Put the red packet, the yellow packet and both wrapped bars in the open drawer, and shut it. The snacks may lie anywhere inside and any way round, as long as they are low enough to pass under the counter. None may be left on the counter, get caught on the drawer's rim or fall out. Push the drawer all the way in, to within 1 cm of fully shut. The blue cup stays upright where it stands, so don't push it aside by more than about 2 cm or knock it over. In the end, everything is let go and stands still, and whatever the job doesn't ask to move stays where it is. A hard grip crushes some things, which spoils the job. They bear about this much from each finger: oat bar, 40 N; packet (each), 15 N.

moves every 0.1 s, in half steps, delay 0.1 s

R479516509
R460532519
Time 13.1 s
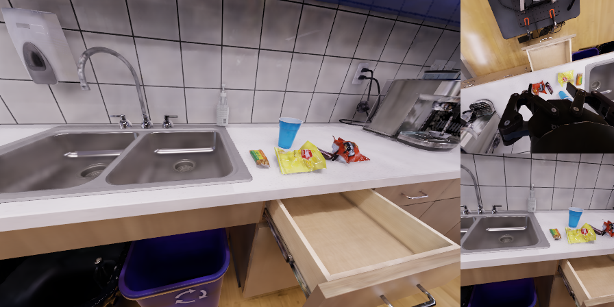C527 R614476324498600503400498501087e620407202

R425560535500498500500
R397582549500496500500
R375598559
R369606564497498500500
R366608567497498500500
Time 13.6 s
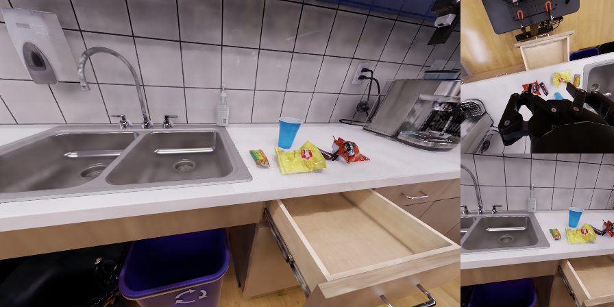C527 R597490330499600502400499498087e617406211

R369608569
R368604574499498502500
R367598575
R364596578499498502500
R363598580499498502500
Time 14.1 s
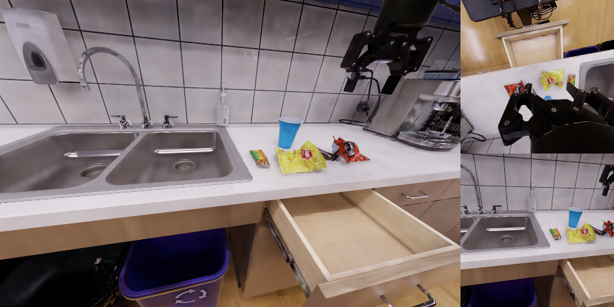C527 R576508338500600502400500495087e611408227

R363600583497498500495
R366602585497498500495
R366604588498498499500
R366604591500496497500
R371600589
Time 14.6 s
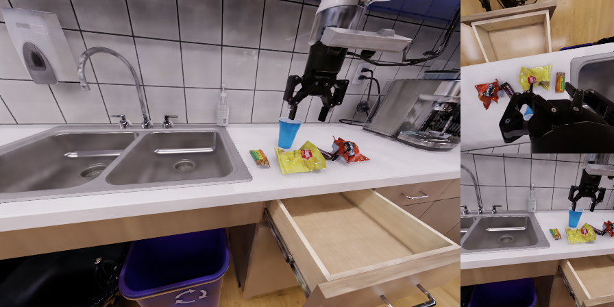C527 R549529349498600499400498492081e600418250

R375596587501496496500
R398578576
R420560566
R447536552
R466518542
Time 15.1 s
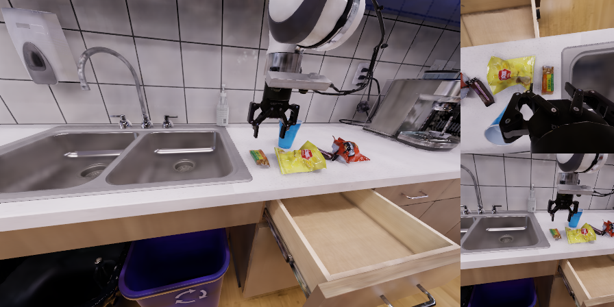C527 R532543357499600499401499489081e591429264

R481504531
R490498523
R494496516
R497496513
R498496511
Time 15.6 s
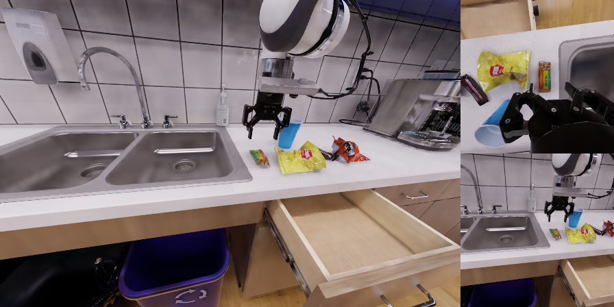C527 R530545361499600500401499489081e589433267

R498498509
R498500506
hold
hold
hold
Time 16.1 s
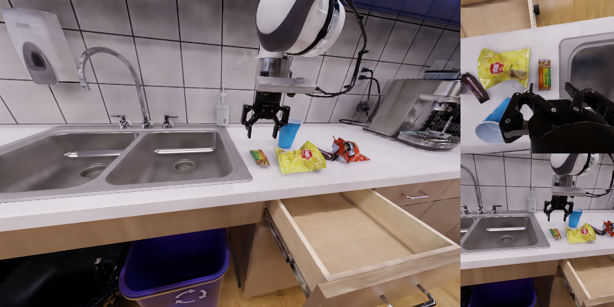C527 R529545362500600500401500490081e588434268

hold
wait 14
R503530497
R503560497
R503584497
R500600503
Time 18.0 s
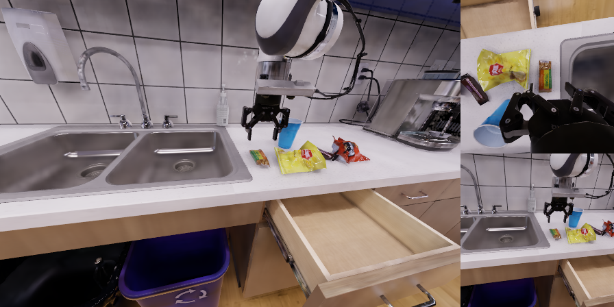C527 R530549361501600498401501490081e588436269

R499596507
R498584511
R498556511
R498530514506500502500
R498514514506500502500
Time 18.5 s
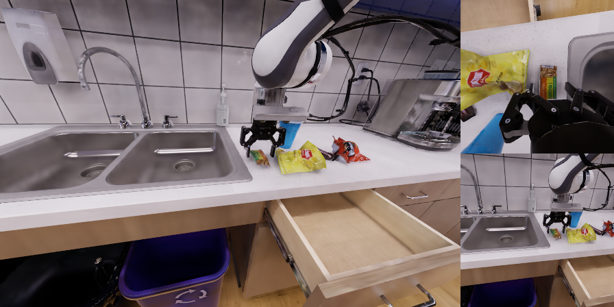C527 R530562360501600497401501489081e586441272

R498506514506500502500
R498506514506500502500
R498506514506500502500
R499506510
R500508506
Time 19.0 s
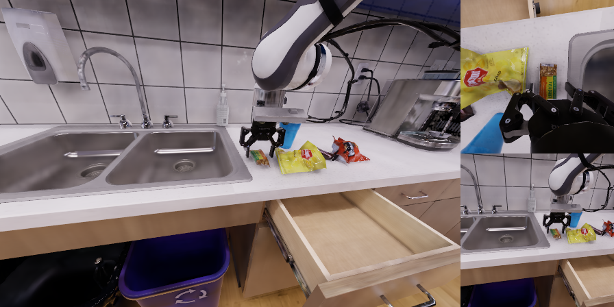C527 R529562361500600499401500489081e586441273

R502508501502500501460
R501506498500500500460
R500502497500500500460
R500500497500500500460
R498498499500500500460
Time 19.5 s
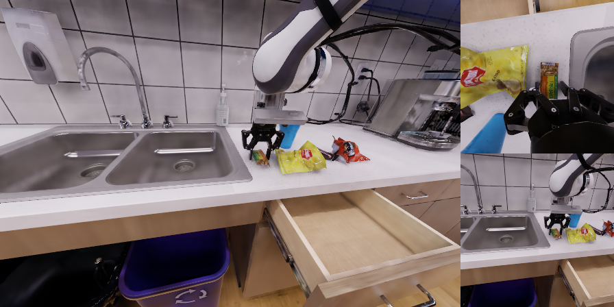C527 R530563362500600500401500490054e586442273

R500498497500500500460
R501498498500500500460
R501498498500500500461
R501498498500500500461
R501498498500500500461
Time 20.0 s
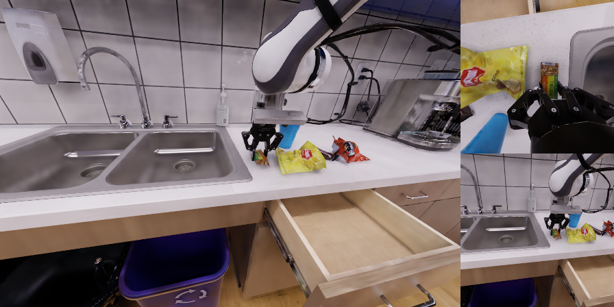C527 R529563362500600500401500489039e586441272

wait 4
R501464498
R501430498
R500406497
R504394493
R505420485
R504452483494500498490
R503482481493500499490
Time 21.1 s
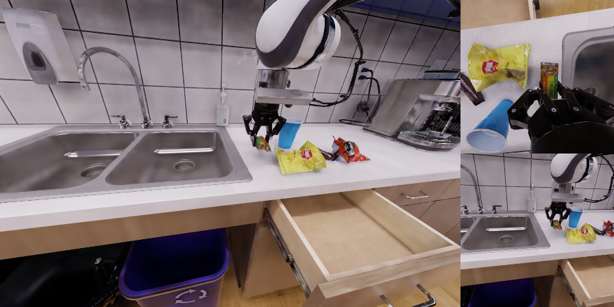C527 R529549364500600503401500489039e587436269

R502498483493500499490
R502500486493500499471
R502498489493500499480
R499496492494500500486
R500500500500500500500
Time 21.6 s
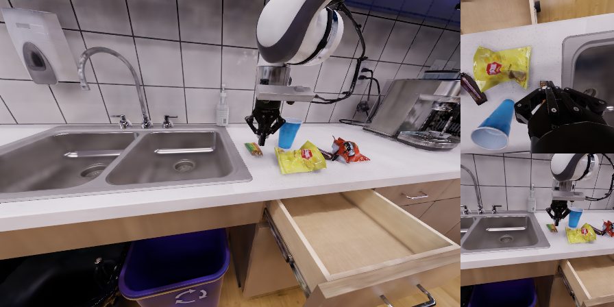C527 R530549362501600501401501489000e588435268

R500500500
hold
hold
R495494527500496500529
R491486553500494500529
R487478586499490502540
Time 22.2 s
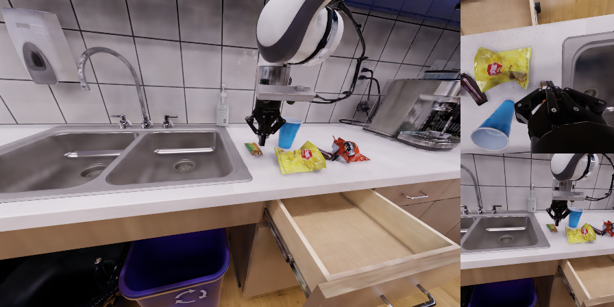C527 R530548363501600501401501489012e587437269

R482478613499488502540
R480490609497490503540
R479502598497492503540
R483514569497494503540
R482518548497496503532
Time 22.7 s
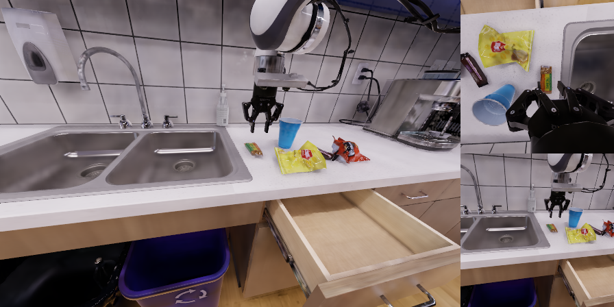C527 R529542376501600501401501483056e586444274

R485516532499498502523
R489512525499498502514
R490508521500498503506
R491506516
R490506515
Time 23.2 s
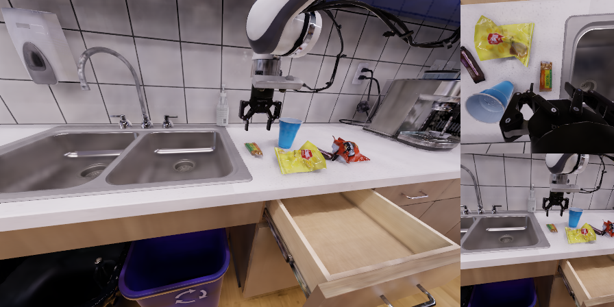C527 R528544378501600500402501482080e585448277

R492502512
R495496509
R498494506
R500494503
R501496498
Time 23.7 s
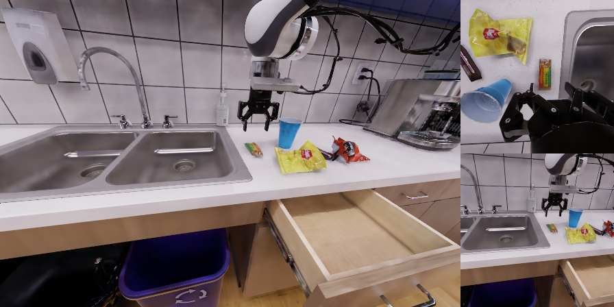C527 R527544380500600500402500482080e584451278

hold
hold
R503500497
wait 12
R501530498
R501560498500502500500
R500584500
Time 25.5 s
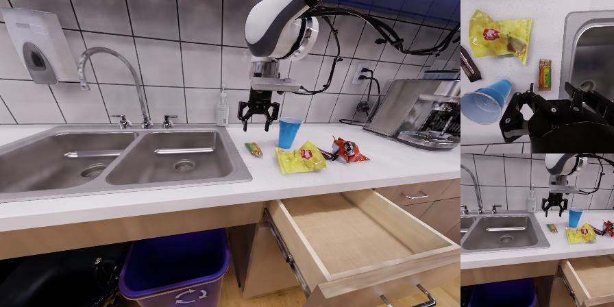C527 R527546379500600499402500482080e585451278

R496596507
R494592513
R494582516
R494554519504504501500
R494530519507504501500
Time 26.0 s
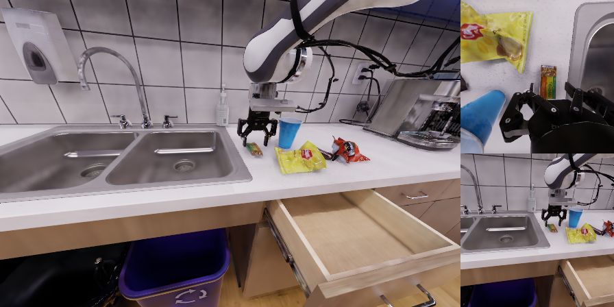C527 R528561377500600497402500482080e584455280

R493512520507502501500
R493506520507502501500
R494506519506502500500
R494506519506502500500
R496506517506502500500
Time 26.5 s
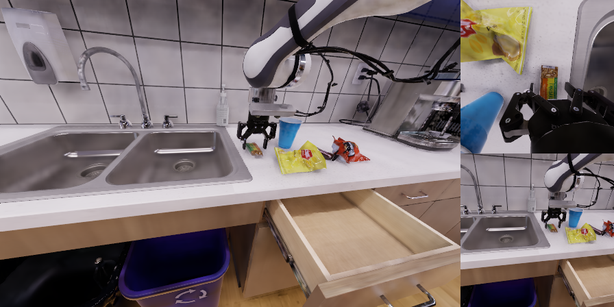C527 R528562378500600498402500482080e584457281

R495506515
R497506510503502500460
R496504507501502498460
R496502505501502498460
R497500503501500498460
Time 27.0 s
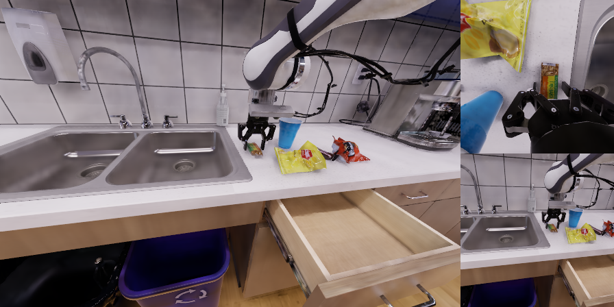C527 R527563379500600500401500483062e583457281

R499500502500500500460
R503498500500500500460
R503498500498500499460
R504500498498500499461
R504500498498500499461
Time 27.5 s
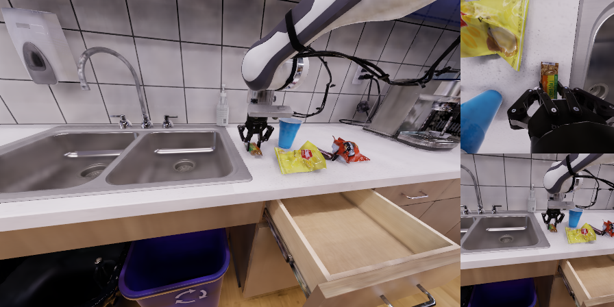C527 R527563380500600500401500483039e583458281

R503500497
R503500497
R503498497
R503500497
R503466497
R503432497
R501408498
R502394494
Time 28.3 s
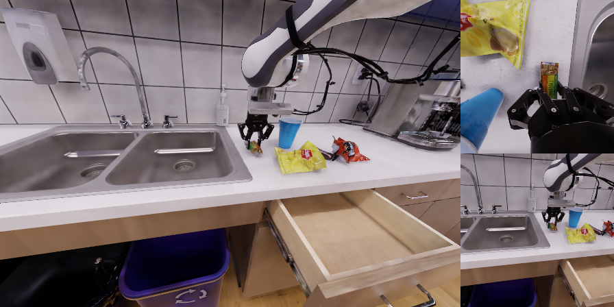C527 R527560381500600500401500483039e583458281

R502418491
R500448487
R502476486
R500492484
R500496484
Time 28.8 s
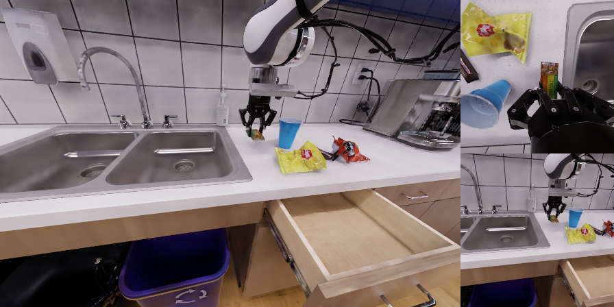C527 R527549381501600501401501484039e584453279

R499496486
R500494487
R501494490
R502492491
R502494494
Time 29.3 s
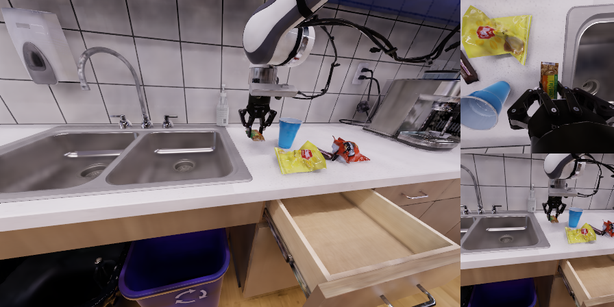C527 R527549380501600500401501483039e584453279

hold
hold
hold
R499504504
R498502506
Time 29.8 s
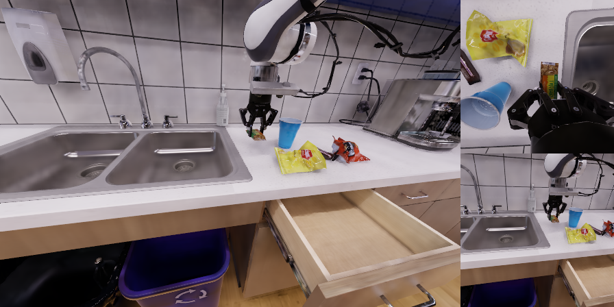C527 R527548379501600499401501483039e584451278

R498502506
R498502506
R496502505
R496502505
R496502505
R496502505
R496502505
R497502503
R497502503
R497502503
R510500477500500503490
R520498452499498507490
R544492406498498511490
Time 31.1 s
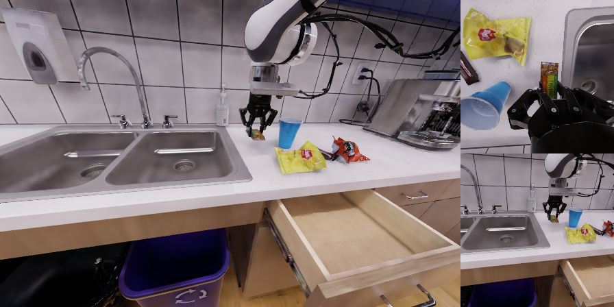C527 R527548379499600500401499484039e585449277

R564480365497498513490
R582468331495498515490
R593462309495496515490
R600462298495496515490
R602464295495496515490
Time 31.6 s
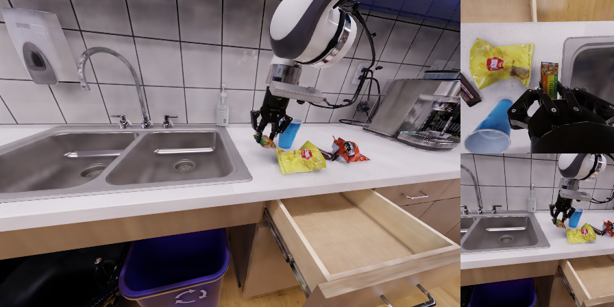C527 R535547358486599497402486483039e595430265

R602468295498496514490
R601470300498498514490
R600476304500498516490
R599480308500498516490
R591518327501496517490
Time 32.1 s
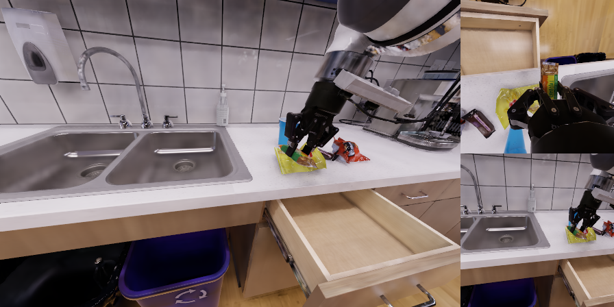C527 R547544329475596493405474483039e604414246

R581554348503496518490
R559604395501498517490
R541640437501498514490
R522662471499496510490
R508678491499496507490
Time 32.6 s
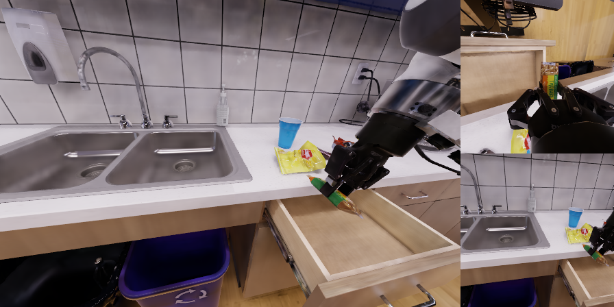C527 R558556307462592494409462483039e606411238

R502686501497496503490
R494686510
R488662516
R486638520
R487606521
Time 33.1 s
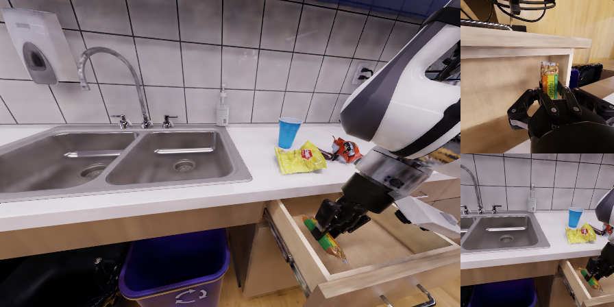C527 R560589304461592491410461482039e603426264

R489582519
R490552518
R491528516
R493514515
R495506512
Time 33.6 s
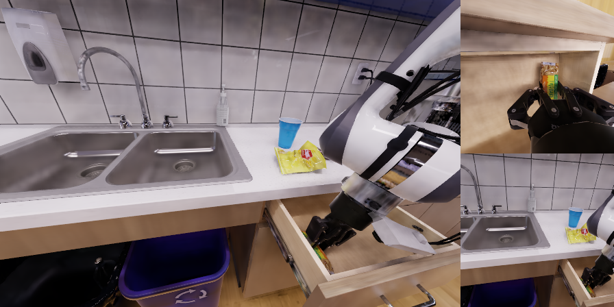C527 R559598305461591491410460483039e604436275

R497502510
R498504509
R498504506502500501514
R500504503502500501514
R502504501500500500514
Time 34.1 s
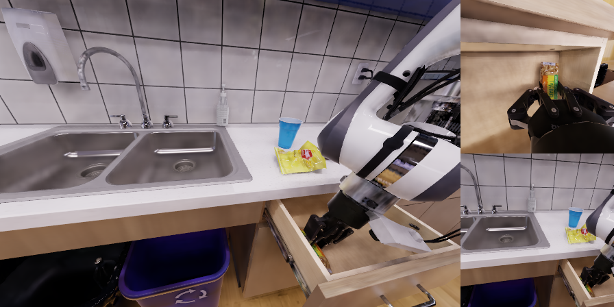C527 R559598306460591492410459482045e604437275

R502504501500500500508
hold
hold
hold
hold
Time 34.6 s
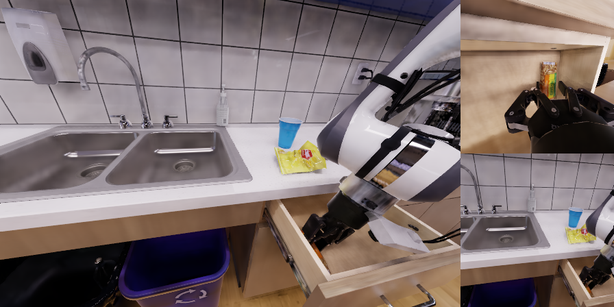C527 R559599307460591492410459482053e604435274

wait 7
R504468498
R508438499
R513388498
R515344492
R521316494497498497500
R527302499498496496500
R543318524498494490500
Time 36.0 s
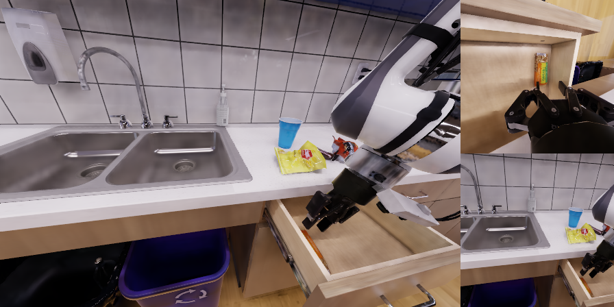C527 R560582313460592494411460480053e605426264

R556340545499494486500
R569364564499492483500
R570380578499492483500
R566392591499490483495
R564398600497490482495
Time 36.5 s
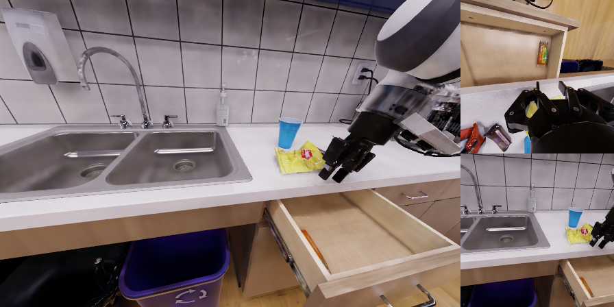C527 R571552330469595498409470471052e608414246

R565402606499490480495
R566406610497490479500
R570412615497490479500
R572422622495490478500
R578450633495490478500
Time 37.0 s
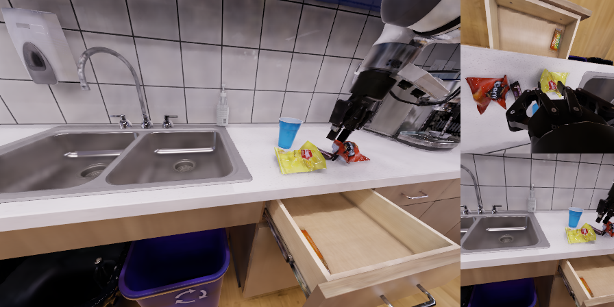C527 R581535350479598501409481463047e610414247

R582476641494490476500
R583518645494490476495
R582550647494488476495
R574570635494488476495
R567576621493488478500
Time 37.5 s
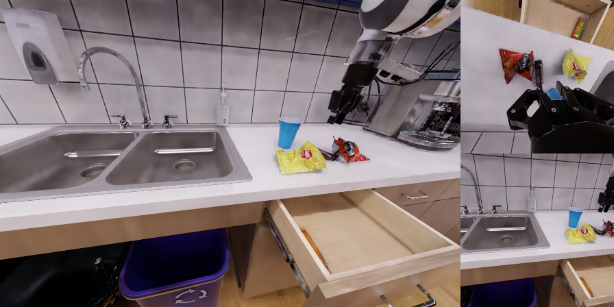C527 R594532376491600503410493456042e611423262

R552558592493492484500
R541538569493494486500
R530514539494496489500
R523496520492498491500
R517488504494498492500
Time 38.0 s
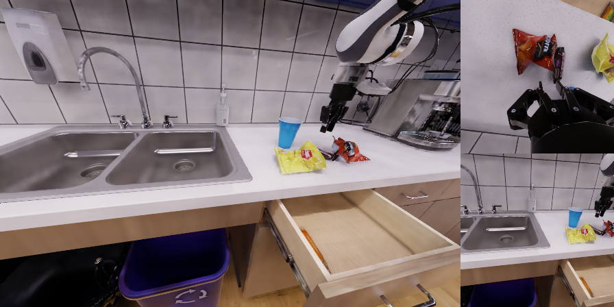C527 R601543391497600503412499452040e610437276

R517486499492500493500
R516488493492500493500
R518492492492500493500
R514494493494500495500
R510498495
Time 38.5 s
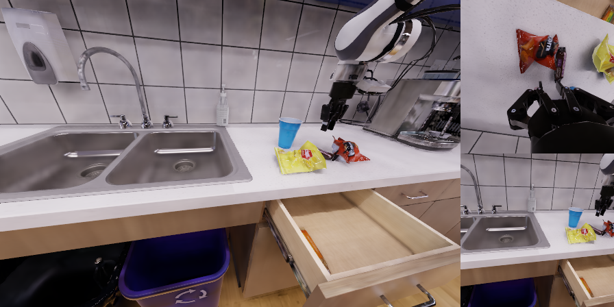C527 R602542391499600501412499452040e610438277

R504500498
hold
hold
hold
hold
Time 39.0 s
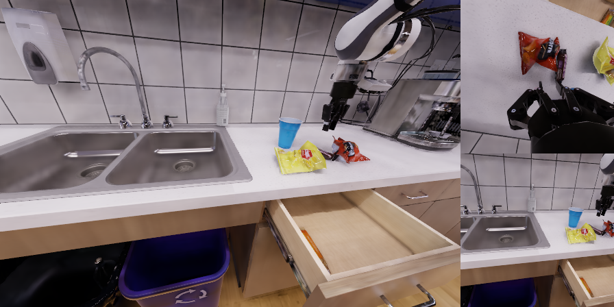C527 R603542391500600500413500452040e610439278

hold
hold
R498530499
R500562500
R504578495
R507584495
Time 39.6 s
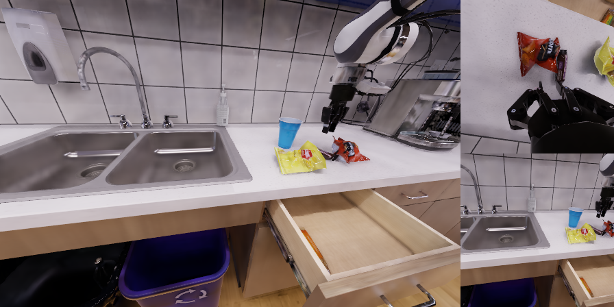C527 R603547390500600498412499452040e610440279

R512560484506496500500
R518534470506492500500
R522510450506482500500
R524496436506472502500
R527488420505464504500
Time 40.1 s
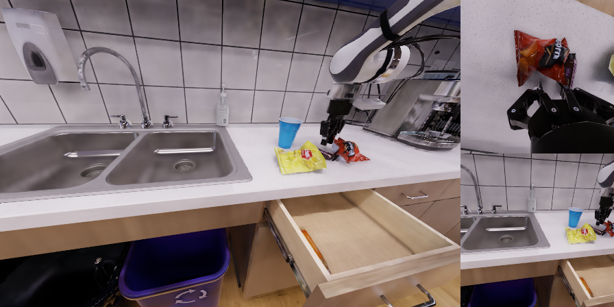C527 R605556388501600498414500449040e611442280

R527484410505460504500
R527484407505458504500
R528486406505458504500
R527488410505460504500
R528488416505462504500
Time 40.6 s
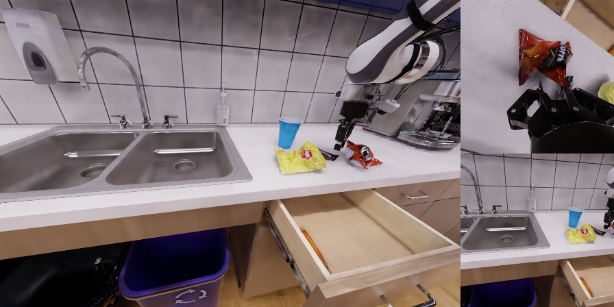C527 R611556377501600497427499431040e613434274

R518488436506472502500
R508488454507482504500
R481474479507490504500
R460458497506492502500
R461426503504502498500
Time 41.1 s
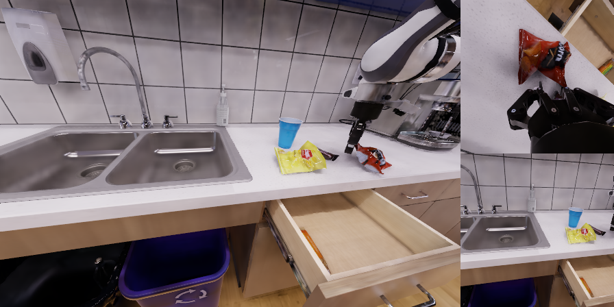C527 R614554371501600498436499423040e615429269

R470398501500514494500
R492408491493540481509
R513430482488562471509
R525462477489576461513
R528488479490582457507
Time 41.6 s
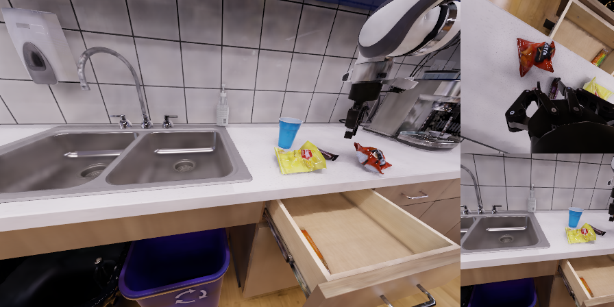C527 R612539371512599492419505442051e611427267

R530500484496584452512
R530508489499584449507
R531508492502582446511
R531506492506582444506
R531504495511578441512
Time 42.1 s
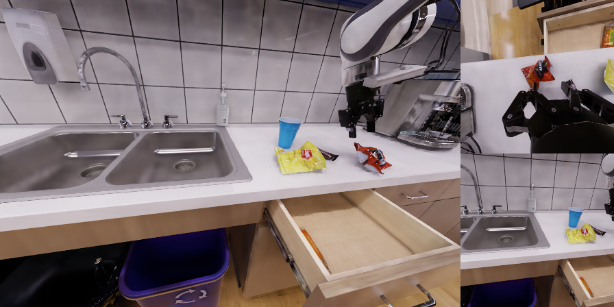C527 R618538366536591477407535492070e603432271

R531504495514576438507
R530504496517568441510
R525504498517560443505
R520506501514544456506
R514506502509530471500
